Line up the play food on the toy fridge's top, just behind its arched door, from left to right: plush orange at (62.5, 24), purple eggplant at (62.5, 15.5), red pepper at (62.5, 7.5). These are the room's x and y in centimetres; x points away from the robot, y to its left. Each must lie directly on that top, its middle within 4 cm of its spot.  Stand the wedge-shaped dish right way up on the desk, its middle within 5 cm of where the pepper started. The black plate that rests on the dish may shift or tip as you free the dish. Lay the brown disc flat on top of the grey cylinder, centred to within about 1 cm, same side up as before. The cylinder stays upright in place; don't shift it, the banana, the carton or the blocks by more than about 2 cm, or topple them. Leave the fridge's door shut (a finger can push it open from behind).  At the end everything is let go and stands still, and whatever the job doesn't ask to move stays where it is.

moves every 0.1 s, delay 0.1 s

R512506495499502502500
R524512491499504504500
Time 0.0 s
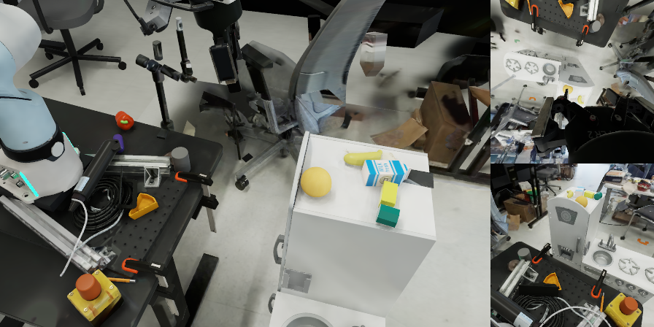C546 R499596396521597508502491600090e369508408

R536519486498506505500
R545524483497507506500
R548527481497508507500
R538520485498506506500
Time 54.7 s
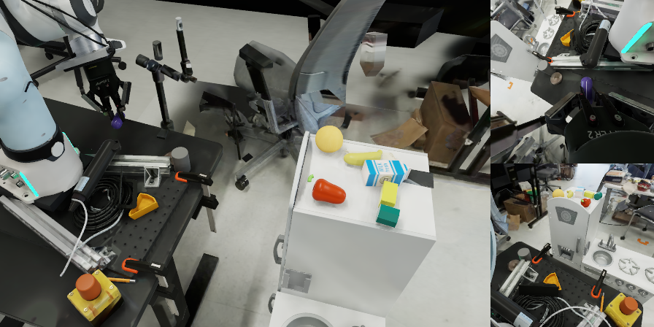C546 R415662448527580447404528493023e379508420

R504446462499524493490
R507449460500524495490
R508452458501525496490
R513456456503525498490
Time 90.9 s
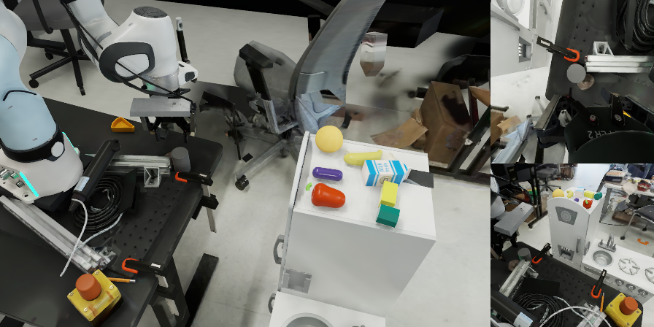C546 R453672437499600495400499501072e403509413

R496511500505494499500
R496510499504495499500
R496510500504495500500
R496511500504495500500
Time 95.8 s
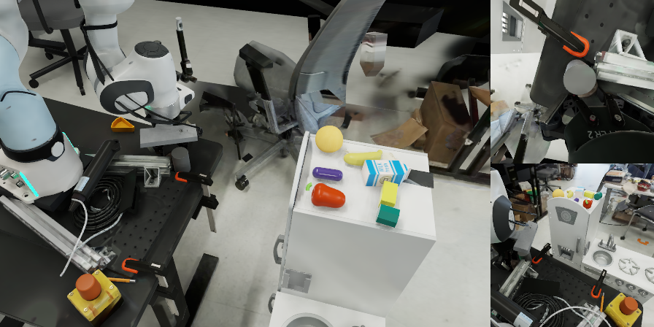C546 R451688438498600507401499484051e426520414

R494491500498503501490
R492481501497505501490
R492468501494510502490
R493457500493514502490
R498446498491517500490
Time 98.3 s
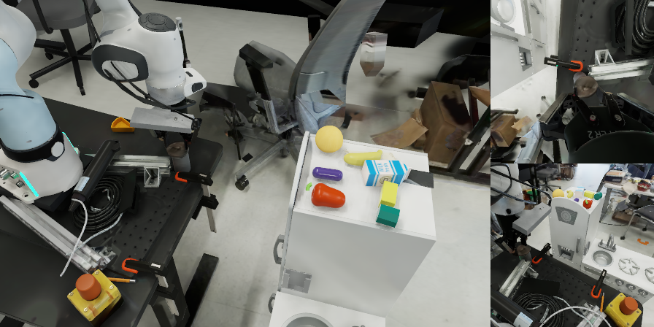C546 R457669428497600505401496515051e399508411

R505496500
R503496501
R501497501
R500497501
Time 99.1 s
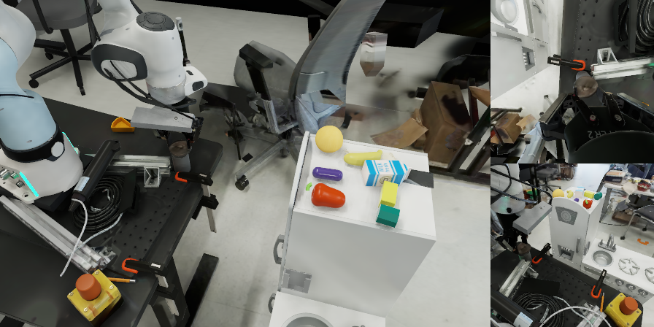C546 R459668428500600506401499517051e399508411

R498500499
R497501499
R497501499
R497501499
R498500499
hold
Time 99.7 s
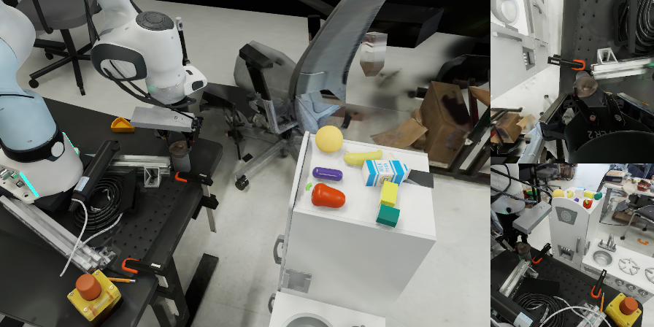C546 R459668428500600506401499517051e398508411

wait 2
R499503501
R499506501
R499508502
R499510502
R500512503
R501511503
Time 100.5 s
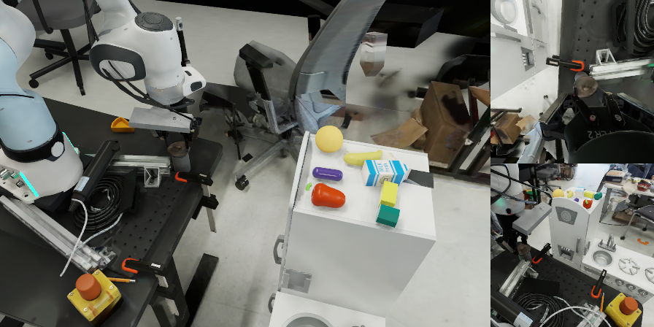C546 R458669428499600506401499517051e398508411

R502511503
R503509503
R503508503
R504508503
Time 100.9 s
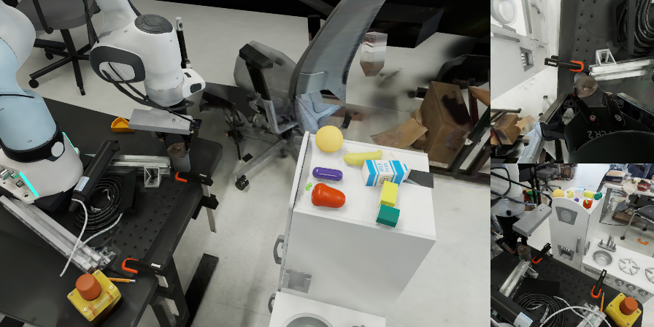C546 R458670428499600506401498517051e400509411

R504507503
R503507503500500500523
R502505503500500501523
R503503503500500501523
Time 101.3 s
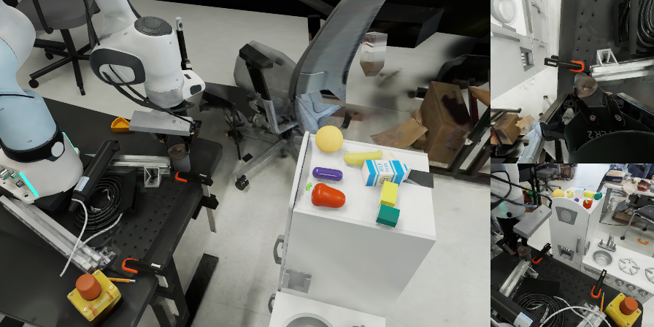C546 R458671428500600505401499516054e402509411

R504501502500501500517
R503499500500501500507
hold
hold
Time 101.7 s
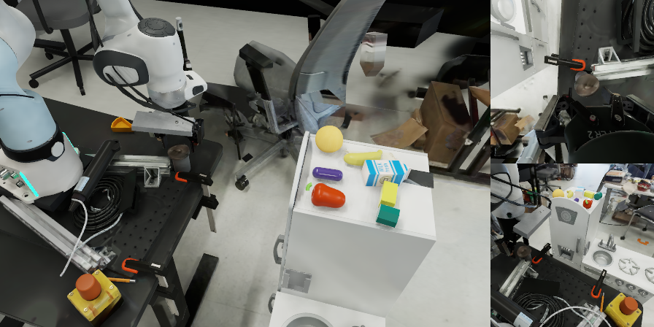C546 R459672429499600506401498516074e404510411

hold
hold
hold
hold
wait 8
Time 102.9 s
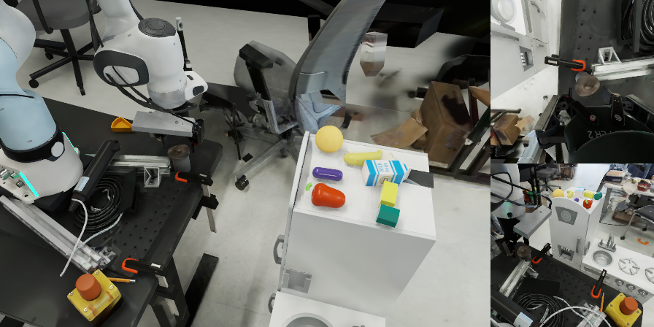C546 R459672429499600506401498517074e404510411

hold
R500486499498500500500
R501474497496501500500
R506458492493505501500
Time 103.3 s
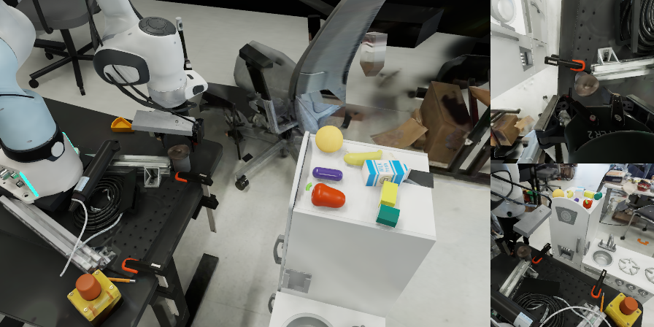C546 R459671429499600505401498516074e403509411

R512445487491509500500
R516446485491511499500
R517451485492511499500
R511468491495508499500
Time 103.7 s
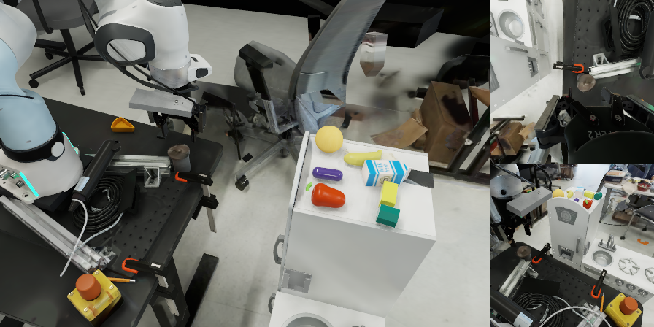C546 R461658425496600497403497524074e386507411

R507484497498504499500
R504495502
R503501504
R502502505
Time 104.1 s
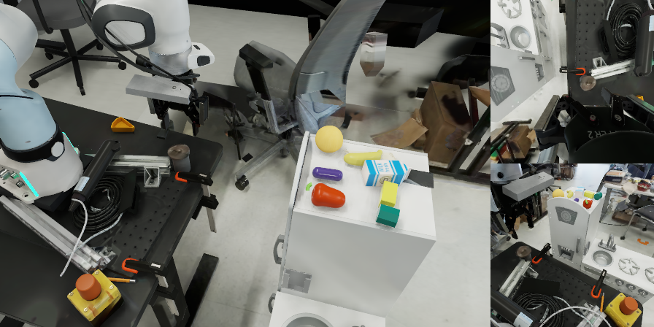C546 R463651422498600494404499529074e378507412

R502502505
R502502505
R502502504
R503502503
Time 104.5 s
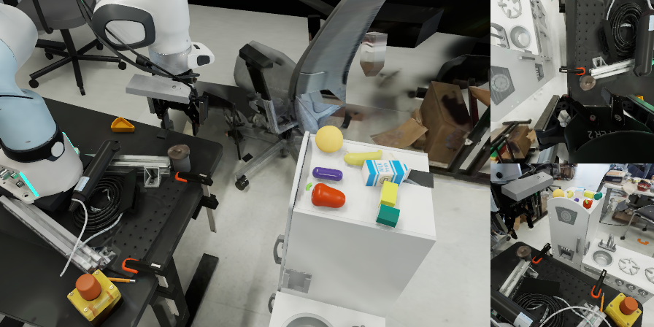C546 R463651423498600494404499529074e377507412

R503502502
R503502502
R502502502
R502501502
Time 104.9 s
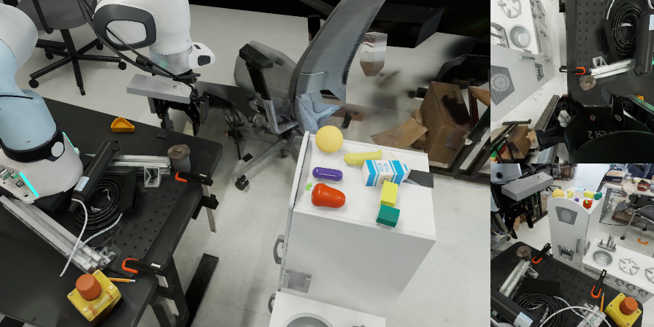C546 R463651423497600494404499529074e378507412

R501501502
hold
hold
hold
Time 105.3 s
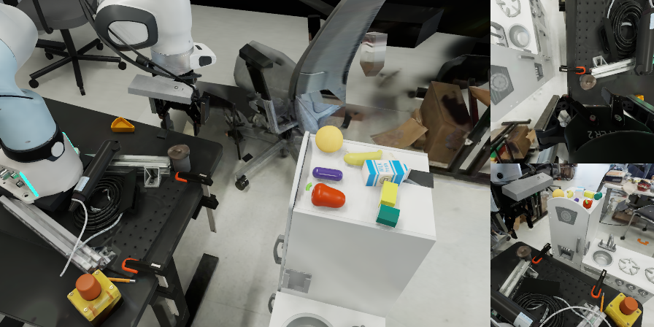C546 R463652423497600494404499529074e379507412

hold
hold
hold
hold
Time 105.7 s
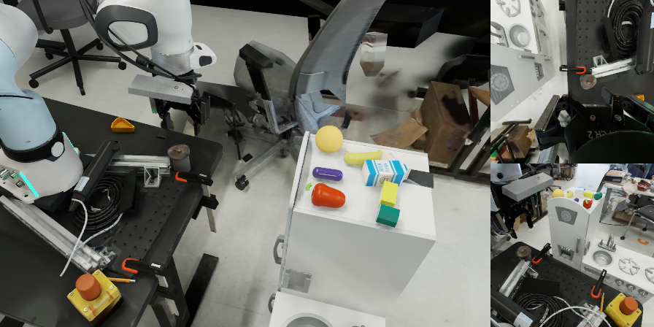C546 R464651423497600494404499529074e379507412

hold
hold
hold
hold
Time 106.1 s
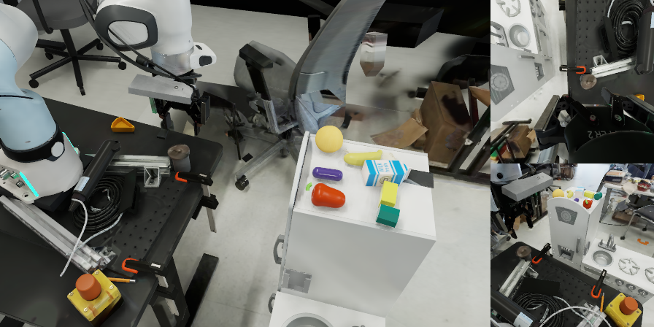C546 R464651424497600494404499529074e379507412

hold
hold
hold
hold
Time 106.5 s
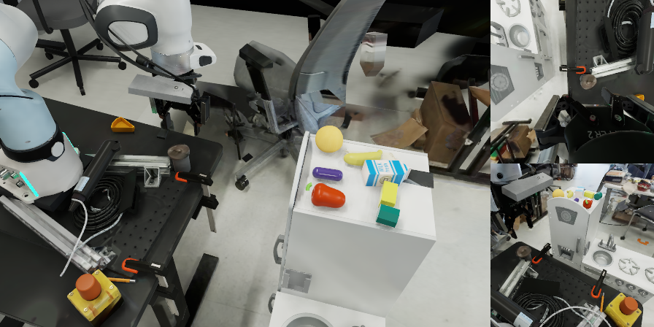C546 R464652423497600494404499529074e379507412

done
